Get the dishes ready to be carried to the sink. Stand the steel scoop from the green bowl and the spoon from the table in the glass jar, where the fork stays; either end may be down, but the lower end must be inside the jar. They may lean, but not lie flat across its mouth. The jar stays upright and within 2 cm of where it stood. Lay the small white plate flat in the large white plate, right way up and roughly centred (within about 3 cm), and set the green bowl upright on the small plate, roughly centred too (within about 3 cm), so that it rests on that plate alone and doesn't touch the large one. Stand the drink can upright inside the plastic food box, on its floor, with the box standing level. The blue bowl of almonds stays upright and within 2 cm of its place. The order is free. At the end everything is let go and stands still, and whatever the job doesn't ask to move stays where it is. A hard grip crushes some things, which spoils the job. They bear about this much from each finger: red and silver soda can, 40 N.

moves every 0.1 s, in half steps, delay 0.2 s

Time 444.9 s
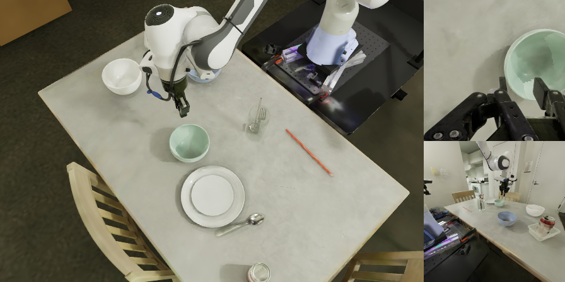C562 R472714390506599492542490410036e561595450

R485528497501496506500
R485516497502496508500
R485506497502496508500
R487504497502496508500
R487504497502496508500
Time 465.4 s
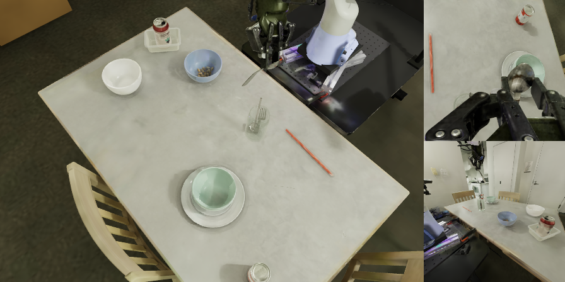C562 R534651386506577437412474459031e610579509

R526626525463548448490
R522624510469538457490
R520612500475526468490
R514580491482514481490
R506556489488508490490
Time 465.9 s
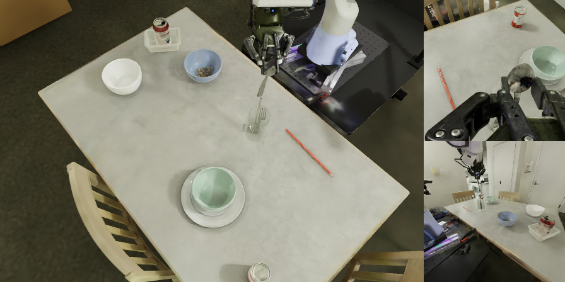C562 R538673393507562422401497488031e607583518

R500528488491504496490e458500492
R498512488493502497490e476498491
R496502491
R494498491
R494496489
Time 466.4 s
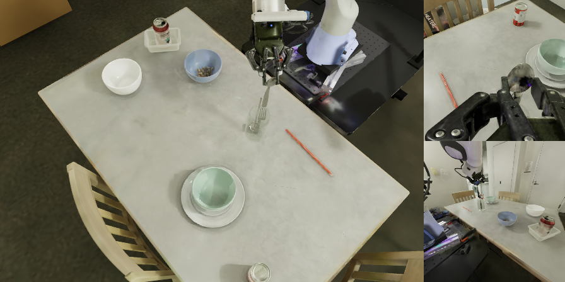C562 R539681393507560420400501491031e600584518

R494494489
R494496491
R494496493
R495498495
R497498496
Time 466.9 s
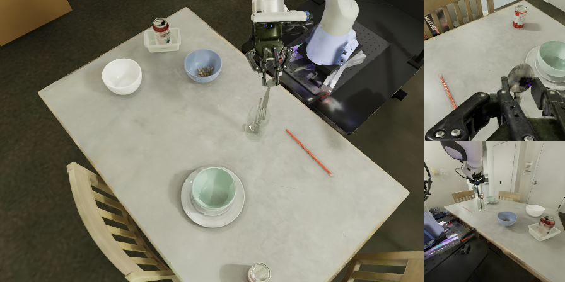C562 R539681392507558419400501492031e599584518

R498500498
hold
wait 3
R498510500
R496520501
R496530501
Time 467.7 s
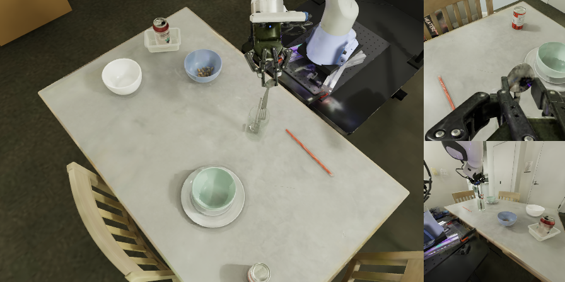C562 R538681391507558419400501492031e597584517

R496536499
R498538498
R497540496
R497538496e468494472
R497538496e470494471
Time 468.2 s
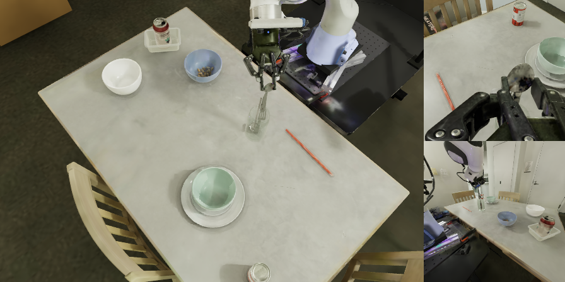C562 R538687391507558419400501492031e592584516

R496538499
R494540499
R494542499
R495544497
R495550497
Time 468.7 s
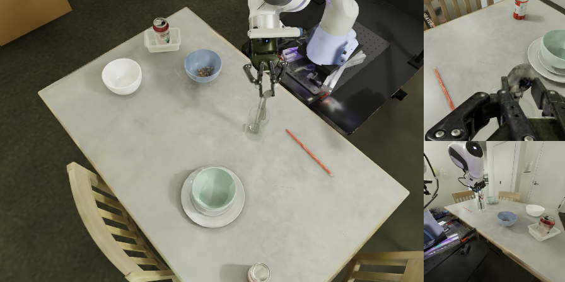C562 R538695392508558419400501492031e585583511

R495556497e454500456
R493556497e458500451
R493552497
R493540495
R495528495
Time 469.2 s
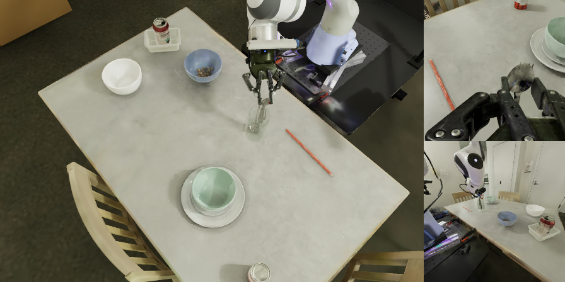C562 R539705392507558419400501492031e578584506

R494512493
R494502493
R494494491494498501514
R494490491494500501513
R496490493494500499513
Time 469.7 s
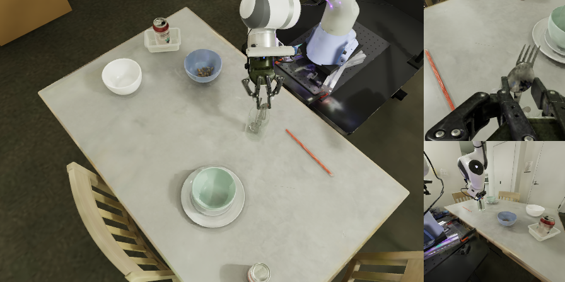C562 R538711392507560420400501492031e573584501

R496490493494500499506
R499492494
R498494498
hold
hold
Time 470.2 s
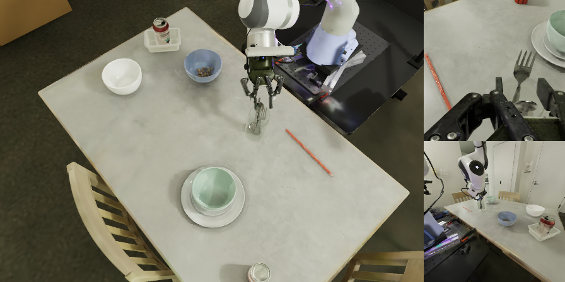C562 R538710391507558419400500492044e573584501

hold
hold
R500492508
R499484515
R500470522
R506462531
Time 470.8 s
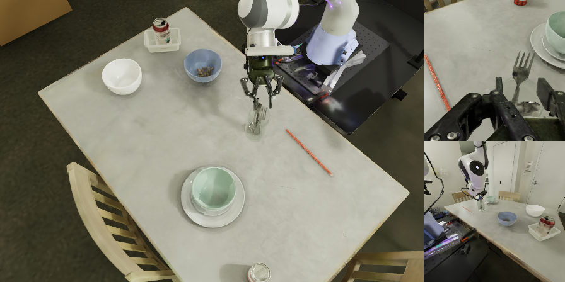C562 R537709392506557418400500493044e575584502

R511456534
R513452536
R515438532501498496540
R516426527501498496540
R517420521501498496540
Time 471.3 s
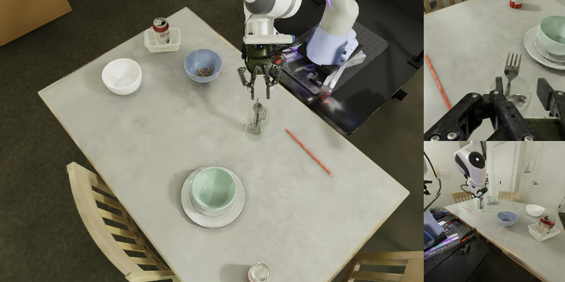C562 R535702397506558419400499492047e585582508

R518422517499500496531
R519438514499500496521
R519452514501500496511e568506531
R520472510e549504521
R520486506
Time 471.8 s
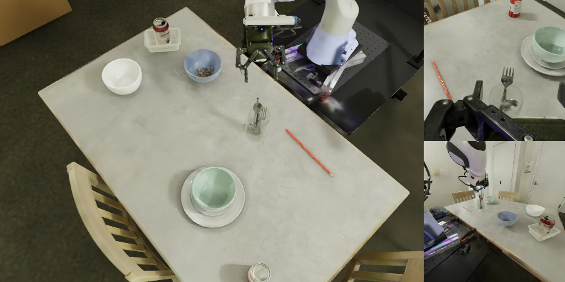C562 R534689400506557418400499492088e598582514

R521498504
R521502502
R521502502
R519502502
R517500503
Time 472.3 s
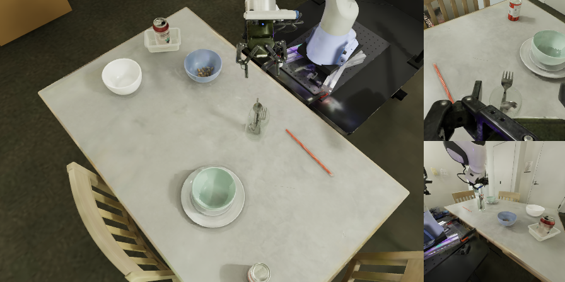C562 R535687401506557418400499492088e602582516

R511498502
R506498501
hold
hold
hold
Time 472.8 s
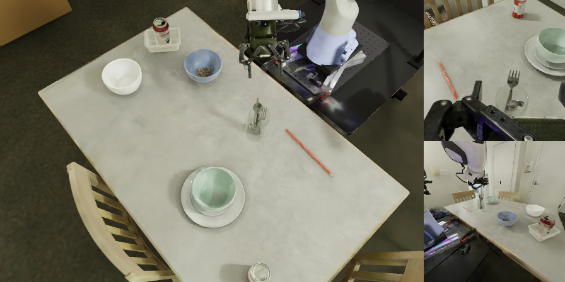C562 R537687401508558419400501491088e603582517

hold
hold
hold
hold
hold
